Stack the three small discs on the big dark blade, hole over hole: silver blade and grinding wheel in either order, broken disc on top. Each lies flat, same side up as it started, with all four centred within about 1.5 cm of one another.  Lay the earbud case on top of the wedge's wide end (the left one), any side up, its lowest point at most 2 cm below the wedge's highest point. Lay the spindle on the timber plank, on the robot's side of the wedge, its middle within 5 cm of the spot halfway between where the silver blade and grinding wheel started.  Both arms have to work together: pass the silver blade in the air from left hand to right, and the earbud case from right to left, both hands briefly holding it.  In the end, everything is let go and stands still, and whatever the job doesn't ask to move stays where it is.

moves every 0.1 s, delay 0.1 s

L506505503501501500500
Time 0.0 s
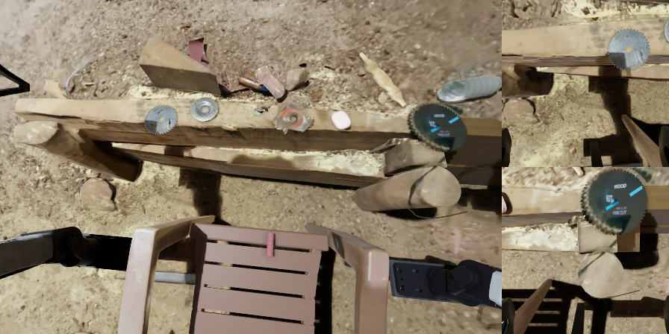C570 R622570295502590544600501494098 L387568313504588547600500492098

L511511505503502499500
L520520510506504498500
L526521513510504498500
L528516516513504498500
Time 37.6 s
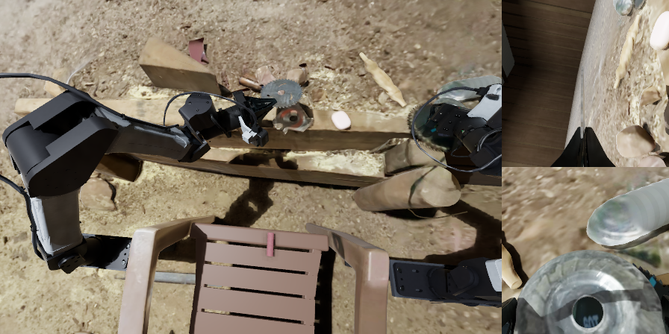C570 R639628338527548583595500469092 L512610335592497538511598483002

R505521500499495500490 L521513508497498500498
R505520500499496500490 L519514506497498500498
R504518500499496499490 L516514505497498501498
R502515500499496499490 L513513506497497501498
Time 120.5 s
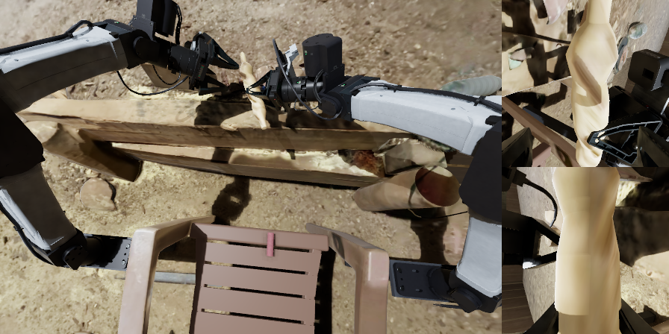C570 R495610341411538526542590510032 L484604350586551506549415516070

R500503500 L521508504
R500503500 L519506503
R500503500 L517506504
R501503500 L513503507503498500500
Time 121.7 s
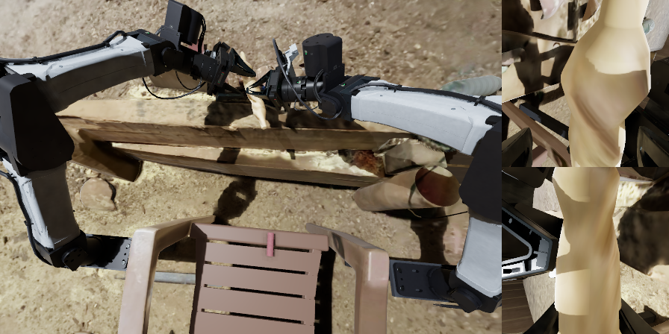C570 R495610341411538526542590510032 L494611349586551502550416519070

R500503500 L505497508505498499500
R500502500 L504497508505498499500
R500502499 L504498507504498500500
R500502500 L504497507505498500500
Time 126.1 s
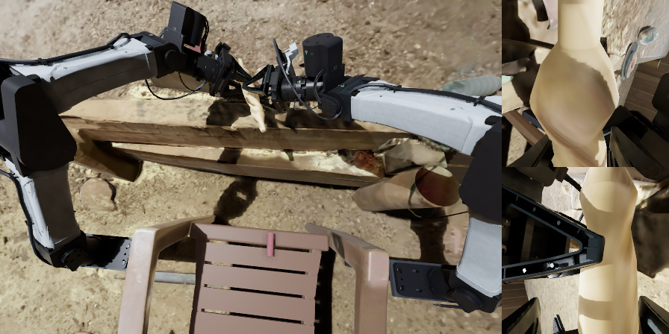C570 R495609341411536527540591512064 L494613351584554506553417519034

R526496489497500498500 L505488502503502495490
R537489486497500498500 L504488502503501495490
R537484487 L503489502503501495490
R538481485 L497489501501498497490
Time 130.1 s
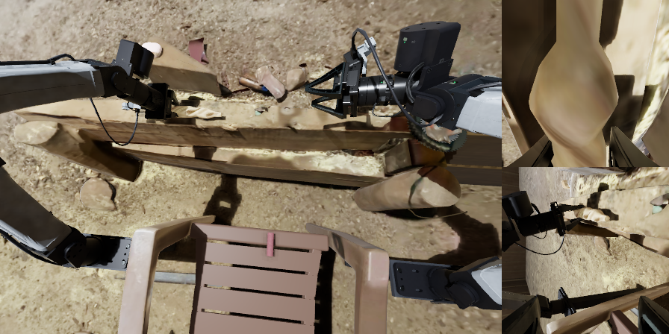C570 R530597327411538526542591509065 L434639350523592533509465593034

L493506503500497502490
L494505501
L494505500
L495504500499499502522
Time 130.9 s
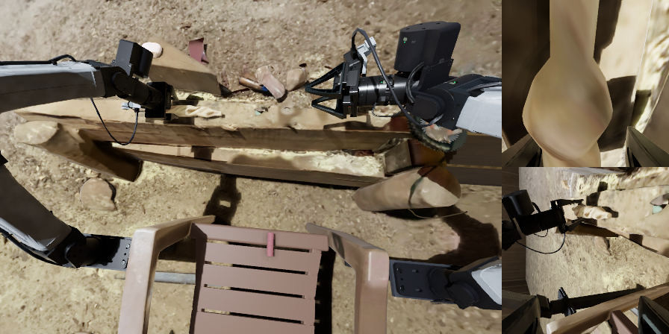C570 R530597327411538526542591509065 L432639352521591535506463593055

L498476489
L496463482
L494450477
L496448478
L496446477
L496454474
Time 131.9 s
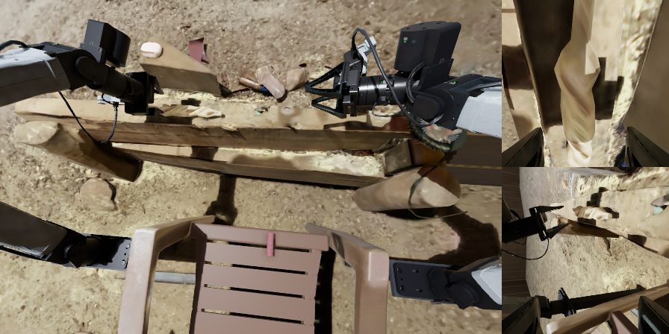C570 R530597327411538526541591509065 L428624345518591536504462593055

L500478477498504499500
L501478478498504499500
L501477479499504499500
L501476479499504499500
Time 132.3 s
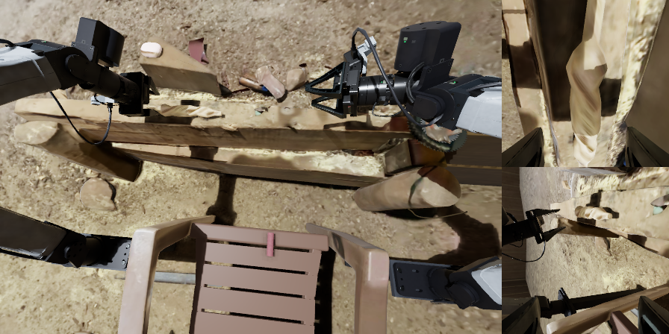C570 R530597327411538526541591509065 L426622343518592535504464593055

L500475479500504499500
L500477479500504499500
L501480481499504499500
L502482483499504499500
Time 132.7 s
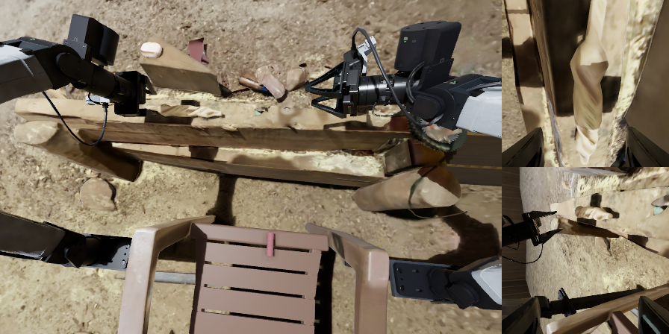C570 R530597328411538526541591510065 L426619341518592535504463593055

L503484485499504499500
L503484486500505498500
L503483486500505498500
L504483486500504498500
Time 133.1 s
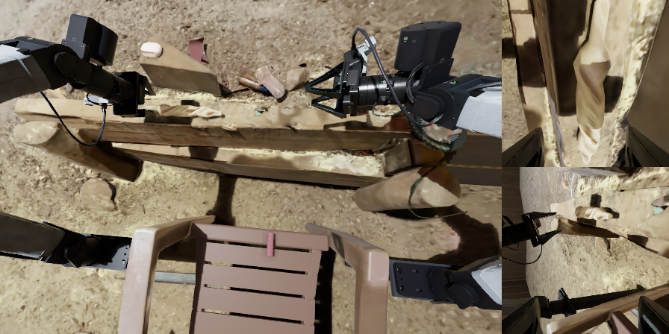C570 R530597328411538526541591510065 L425619340518592535504464593055

L504485487500504498500
L505491490499503498500
L505498493499503499500
L505502496
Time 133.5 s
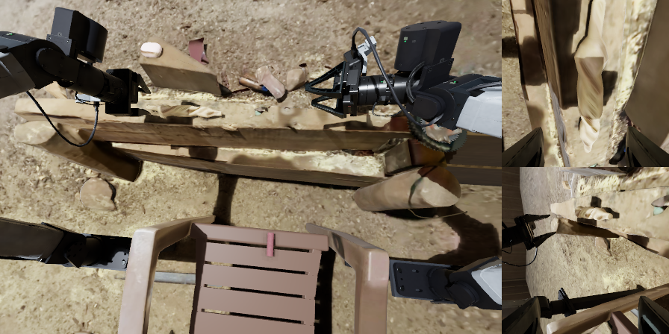C570 R530597328411538526541591510065 L425614338519592536506463593055

L503502499
L503501500
L502501500
hold
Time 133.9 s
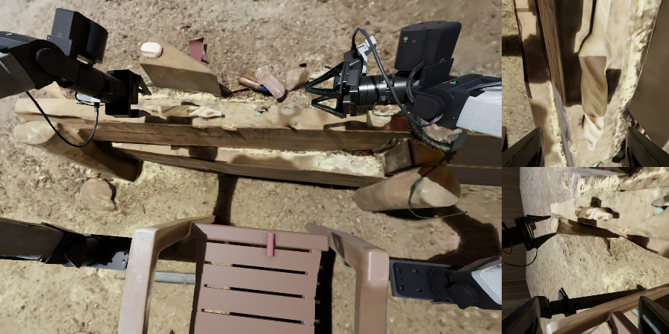C570 R530597328411538526541591510065 L425615337519592535506464593055

hold
hold
hold
hold
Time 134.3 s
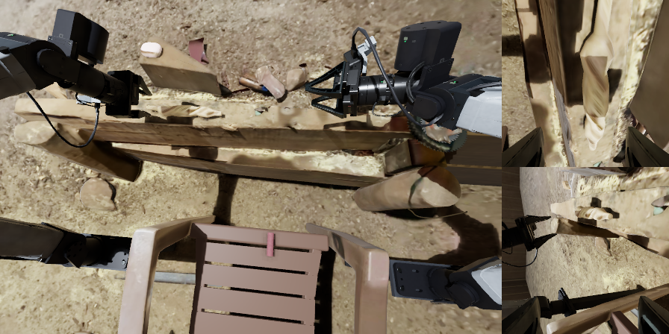C570 R530597328411538526541591510065 L425615337519592534507464593055

hold
hold
hold
hold
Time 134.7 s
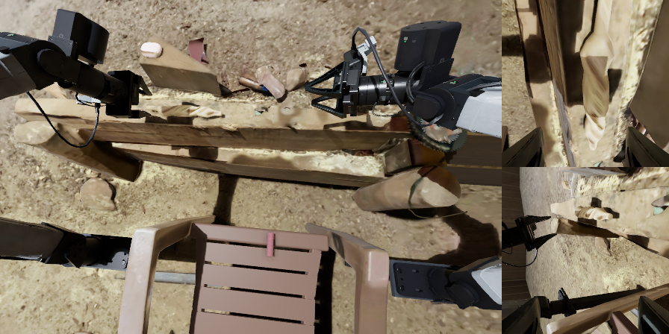C570 R530597328411538526541591510065 L425615337519592534507464593055

hold
hold
hold
hold
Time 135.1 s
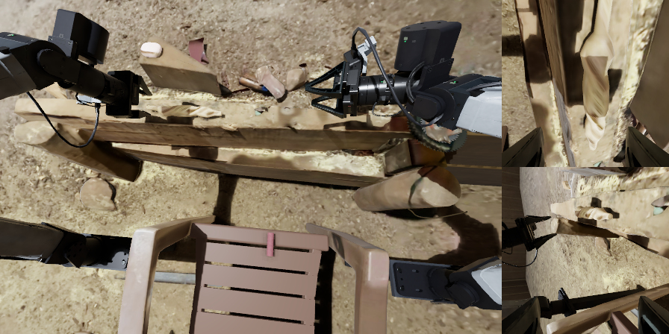C570 R530597328411538526541591510065 L425615337519592534507464593055

done
